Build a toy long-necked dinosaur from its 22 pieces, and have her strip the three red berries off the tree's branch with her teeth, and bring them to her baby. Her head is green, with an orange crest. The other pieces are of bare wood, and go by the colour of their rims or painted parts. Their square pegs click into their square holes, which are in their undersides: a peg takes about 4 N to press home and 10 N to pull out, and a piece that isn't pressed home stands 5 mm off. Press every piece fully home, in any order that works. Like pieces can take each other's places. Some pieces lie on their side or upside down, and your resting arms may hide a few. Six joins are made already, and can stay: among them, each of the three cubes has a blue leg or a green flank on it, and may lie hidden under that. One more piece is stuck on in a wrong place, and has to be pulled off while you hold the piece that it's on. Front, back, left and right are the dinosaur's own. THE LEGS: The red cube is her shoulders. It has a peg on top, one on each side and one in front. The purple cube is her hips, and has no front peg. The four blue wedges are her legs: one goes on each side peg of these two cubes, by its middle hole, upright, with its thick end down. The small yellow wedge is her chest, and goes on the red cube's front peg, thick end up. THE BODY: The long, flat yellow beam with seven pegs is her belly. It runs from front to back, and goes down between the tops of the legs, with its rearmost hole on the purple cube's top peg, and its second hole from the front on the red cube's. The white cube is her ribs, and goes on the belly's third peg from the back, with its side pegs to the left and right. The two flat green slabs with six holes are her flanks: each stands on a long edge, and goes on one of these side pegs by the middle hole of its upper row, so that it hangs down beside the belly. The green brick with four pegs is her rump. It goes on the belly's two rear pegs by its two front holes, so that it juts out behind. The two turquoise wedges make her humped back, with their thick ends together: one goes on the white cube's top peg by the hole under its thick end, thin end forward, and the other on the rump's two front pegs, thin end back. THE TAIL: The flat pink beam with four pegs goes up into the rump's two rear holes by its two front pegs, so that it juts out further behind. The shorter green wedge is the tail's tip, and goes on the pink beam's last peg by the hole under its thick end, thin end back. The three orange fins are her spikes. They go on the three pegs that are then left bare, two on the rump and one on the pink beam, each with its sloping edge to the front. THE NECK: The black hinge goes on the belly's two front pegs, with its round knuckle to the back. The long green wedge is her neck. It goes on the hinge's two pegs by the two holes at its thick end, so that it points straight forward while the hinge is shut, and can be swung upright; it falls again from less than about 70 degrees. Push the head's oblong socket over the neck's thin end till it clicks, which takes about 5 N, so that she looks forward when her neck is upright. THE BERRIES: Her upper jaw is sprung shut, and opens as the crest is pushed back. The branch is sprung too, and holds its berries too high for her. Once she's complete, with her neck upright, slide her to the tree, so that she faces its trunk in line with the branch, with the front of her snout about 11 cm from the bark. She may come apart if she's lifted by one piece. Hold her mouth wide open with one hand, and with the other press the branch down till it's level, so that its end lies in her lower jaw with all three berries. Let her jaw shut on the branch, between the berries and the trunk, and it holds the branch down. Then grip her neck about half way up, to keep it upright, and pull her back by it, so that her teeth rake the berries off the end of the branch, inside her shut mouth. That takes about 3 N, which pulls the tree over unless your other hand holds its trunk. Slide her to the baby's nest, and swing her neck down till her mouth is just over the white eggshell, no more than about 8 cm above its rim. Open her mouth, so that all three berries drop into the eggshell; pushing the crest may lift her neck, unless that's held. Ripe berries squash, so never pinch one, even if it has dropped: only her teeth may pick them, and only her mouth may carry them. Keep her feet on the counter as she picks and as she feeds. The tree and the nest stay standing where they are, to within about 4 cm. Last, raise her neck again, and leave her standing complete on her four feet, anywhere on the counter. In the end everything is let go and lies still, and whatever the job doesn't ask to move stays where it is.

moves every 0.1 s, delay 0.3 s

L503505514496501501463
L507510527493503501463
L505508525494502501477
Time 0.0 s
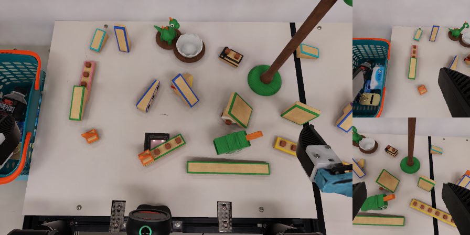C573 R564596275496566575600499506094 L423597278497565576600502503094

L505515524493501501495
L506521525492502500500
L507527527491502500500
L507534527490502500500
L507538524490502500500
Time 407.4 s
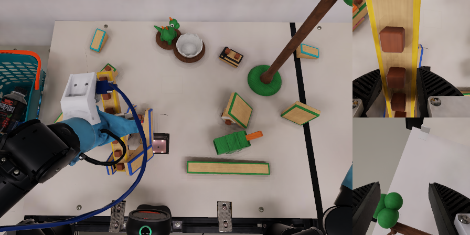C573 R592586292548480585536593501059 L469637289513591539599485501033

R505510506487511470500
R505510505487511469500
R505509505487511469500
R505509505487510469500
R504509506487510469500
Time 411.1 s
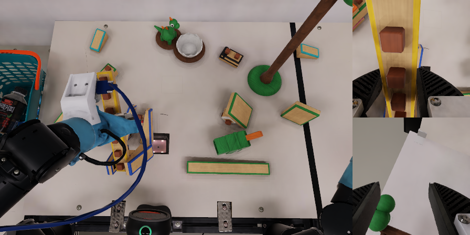C573 R593588292551481584540592496059 L469637289513591539599485501033

R499502505491506475500
R499502505491506475500
R499502505491506475500
R498502505491506475500
R499502505491506475500
R499502505491506475500
R499502505491506475500
R498502505491506475500
R499502505491506475500
R499502505491506475500
R499502505491506475500
R498502505491506475500
R498502505491506475500
R499502505491506475500
R499502505491506475500
R499502505491506475500
R499502505491506475500
R499502505491506475500
R499502505491506475500
R499502505491506475500
R498502505491506475500
R498498505492505477500
R497493503495503481500
R496491502497502484500
R495491503497502484500
R495491503497502485500
R495491503497501485500
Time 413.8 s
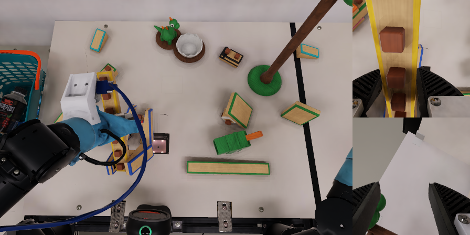C573 R594591293552482583547587490059 L469637289513591539599485501033

R495491502497501485500
R495491503497501485500
R494491503497501485500
R494491503497501486500
R494491503498501485500
R495491502498501486500
R496491502498501486500
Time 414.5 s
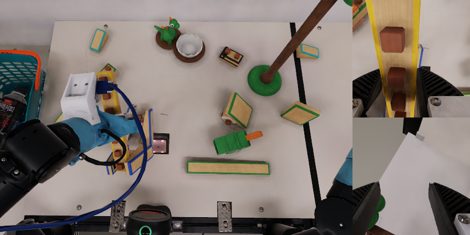C573 R594591293553481583548587489059 L469637289513591539599485501033

R495491503498501486500
R494491503498501486500
R494491503498500486500
R495491503498501486500
R494492503498500486500
R494492503498500486500
R494492503497501486500
R494492503497501486500
R494492503497501486500
R495491503498501486500
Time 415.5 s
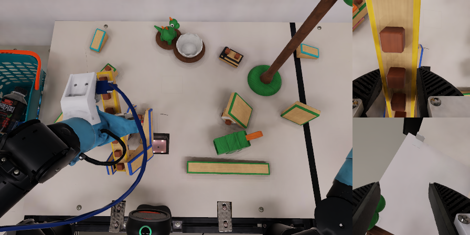C573 R595591293553481583548587489059 L469637289513591539599485501033

R495491503498501486500
R495491503498501486500
R494491503498501486500
R494491503498501486500
R495491503498501486500
R495491503498501486500
R495491503497500486500
R494491503497500486500
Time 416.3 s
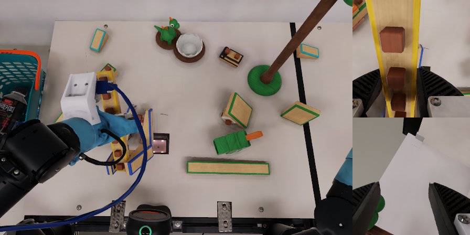C573 R595591293553481583548587489059 L469637289513591539599485501033

R493491503497500486500
R493490503498500486500
R494490503498500486500
R495490503498501486500
R494491503498500486500
R493490503498500486500
R493490503498500486500
R494491503498500486500
R494491503498501486500
R493491503498500486500
R494491503498500486500
R494491503498501486500
R493491503498500486500
R494491503498500486500
R494491503498501486500
R493491503498500486500
R494491503498500486500
R494491503498501486500
R494492503497500486500
R494491503497500486500
R494492503497501486500
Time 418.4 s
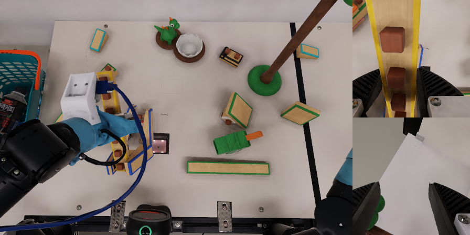C573 R595591293553481583548587489059 L469637289513591539599485501033

R494491503497500486500
R494491503498501486500
R494491503498501486500
R494491503498501486500
R495491502498501486500
R495491503498501486500
R495491503498501486500
R494491503498500486500
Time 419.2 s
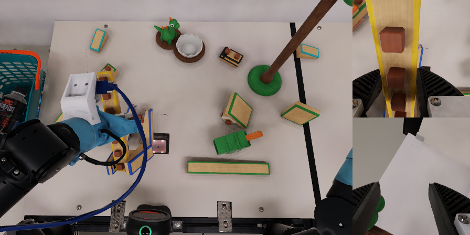C573 R595591293553481583548587489059 L469637289513591539599485501033

R494491503498500486500
R494492503497500486500
R494492503497500486500
R493492503497500486500
R494492503497500486500
R494492503497500486500
R494492503497500486500
R494491503498501486500
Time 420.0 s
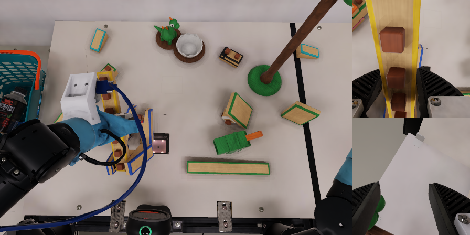C573 R595591293553481583549587489059 L469637289513591539599485501033

R494491503498501486500
R494491502498501486500
R495491502498501486500
R495492503497501486500
R495492503497501486500
R494492503497501486500
R494492503497500486500
R495492503497501486500
R494492503497501486500
R494491503498500486500
R495491502498501486500
R494491503498501486500
R494491503498500486500
R495491502498501486500
R494492503497500486500
R494492503497500486500
R494492503497500486500
R494492503497500486500
R494491503498500486500
R494491503498500486500
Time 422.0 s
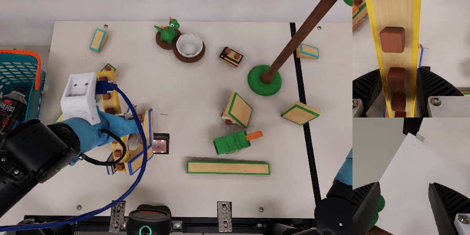C573 R595591293553481583548587489059 L469637289513591539599485501033

R494491503498501486500
R493492503497500486500
R493491503497500486500
R494492502497501486500
R494492502497501486500
R495491502498501486500
R496490502498501486500
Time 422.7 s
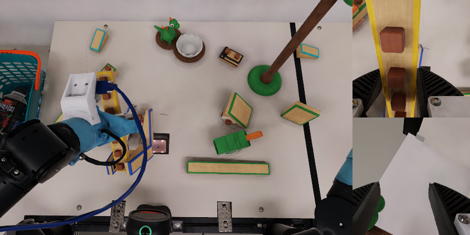C573 R595591293553481583549587488059 L469637289513591539599485501033

R495490502498501486500
R495491502498501486500
R495490502498501486500
R495490502498501486500
R495490502498501486500
R495490502498501486500
R495490502498501486500
R495492502498500488500
R495494502499500491500
R497496502499500494500
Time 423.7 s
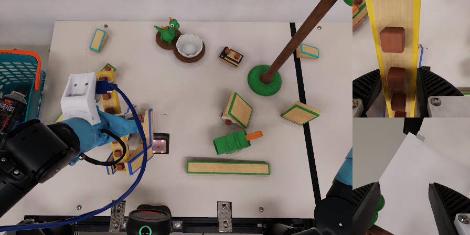C573 R594590293553480583552585488059 L469637289513591539599485501033

R498498501500500496500
R498498501500500496500
R498498501500500497500
R498498501
R498498501
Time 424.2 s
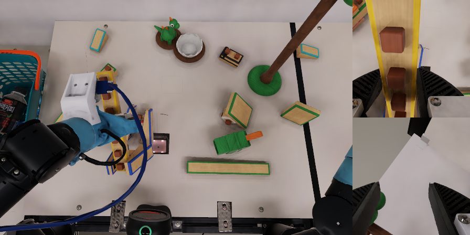C573 R593589293552478583556581487059 L469637289513591539599485501033

R498498501
R498498501
R498498501
R498498501
R498498501
R498498501
R498498501
R498498501
R499499501
R499499501
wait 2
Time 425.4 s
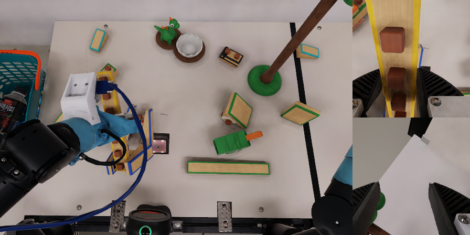C573 R593589294552477582557581486059 L469637289513591539599485501033

hold
hold
hold
hold
hold
hold
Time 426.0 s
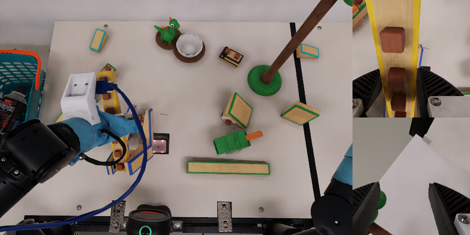C573 R593588294551477583558580487059 L469637289513591539599485501033

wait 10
L486494502501502501490
L472489504502504503490
L474490503502504503490
L469493499501504505490
L465496497500505506490
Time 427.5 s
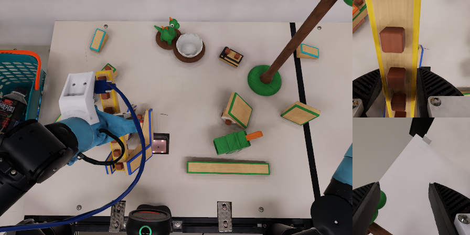C573 R593589294551477583558580487059 L465634290513590541599486499033

L461497496500506506490
L459503493499508508490
L458508489498509509490
L462511488498509509490
L466518482496510510490
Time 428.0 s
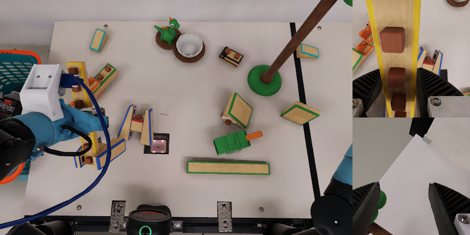C573 R593589294551477583558580487059 L451631291510589544599492493033

L470524478494511510490
L474526477493511509490
L482530472491511508490
L489530470490511507490
L494529470490509506490
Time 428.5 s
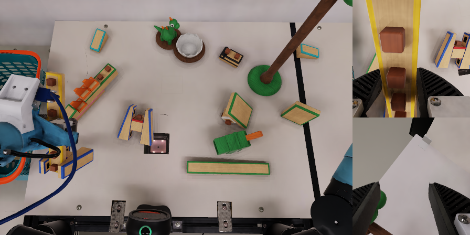C573 R593589294551477583558580487059 L436637285503592540598505480033

L496521478492506504490
L499517480493505503490
L501514482493505502490
L502514481493505503490
L502514482493504502490
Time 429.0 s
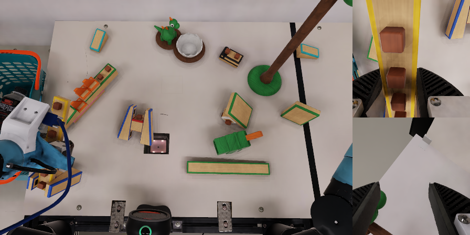C573 R593589294551477583558580487059 L433645276501595531594510468033

L501512484494504502490
L500511486495503502490
L500510487495503502490
L500510487495502502490
L499510487494502502490
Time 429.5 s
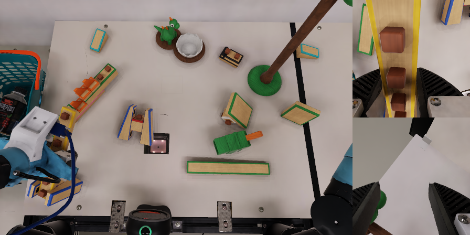C573 R593589294551477583558580487059 L434649272501596527592509463033

L499508488495502502490
L498507490496501502490
L498506492496501502490
L498505493497500501490
L498504493497500501490
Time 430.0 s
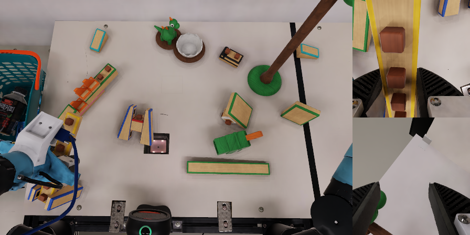C573 R593589294551477583558580487059 L435651269500597525591510459033

L498505493497500501490
L498505494496499501490
L498505494496499501490
L498504494497500501490
L498504494497500501490
L498504494497500501490
L498505494496500501490
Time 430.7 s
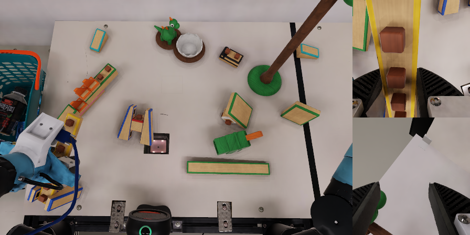C573 R593589294551477583558580487059 L435651269500597525591510460033

L498504494496500501490
L498504494497500501490
L498504494497500501490
L498504494497500501490
L498504494497500501490
L498504494497500501490
L498504495497500501490
L499503496
L499502498
L500502499
L500502499
L500502499
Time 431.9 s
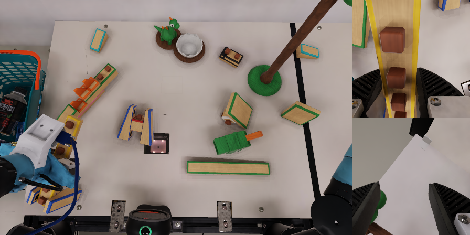C573 R593589294551477583558580487059 L434651268500597523591510459033

L500502499
hold
L500503499499500500505
L499505499
L499506499
L500506501
L500505502
L500505504
L502507508
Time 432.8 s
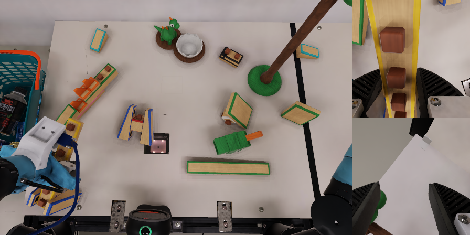C573 R593589294551477583558580487059 L434653266499598520591509459033

L504508512
L506509515
L507510516
L507511516
L506512516
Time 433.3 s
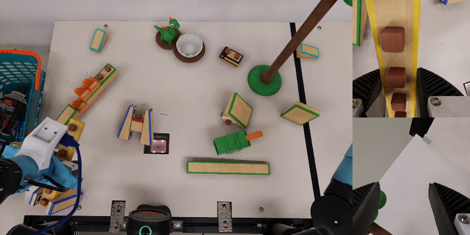C573 R593589294551477583558580487059 L434656268499598521591510459033

L506514515
L506514513
L506515512
L506515511
L506514511
